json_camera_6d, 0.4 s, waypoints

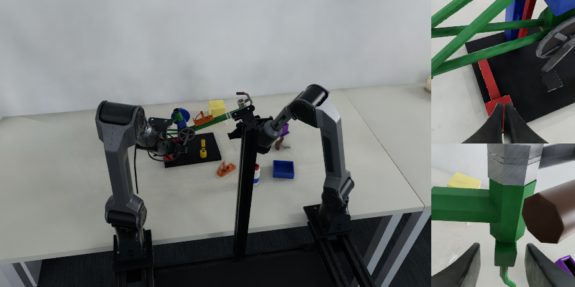R 114 -81 1425, -9 -36 93, 93 -36 -5, 38. L -169 18 1368, 11 12 99, 98 13 -12, 0. Camera 1000, 2 -75 -66
{"right": {"position": [0.114, -0.081, 1.425], "rotation": [-0.356, -0.859, -0.369, 0.930, -0.364, -0.049], "gripper": 0.038}, "left": {"position": [-0.169, 0.018, 1.368], "rotation": [0.140, -0.984, 0.109, 0.984, 0.127, -0.122], "gripper": 0.000}}

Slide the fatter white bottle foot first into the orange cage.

{"right": {"position": [0.114, -0.079, 1.411], "rotation": [-0.347, -0.859, -0.376, 0.934, -0.353, -0.055], "gripper": 0.040}, "left": {"position": [-0.169, 0.017, 1.367], "rotation": [0.148, -0.982, 0.115, 0.983, 0.132, -0.130], "gripper": 0.000}}
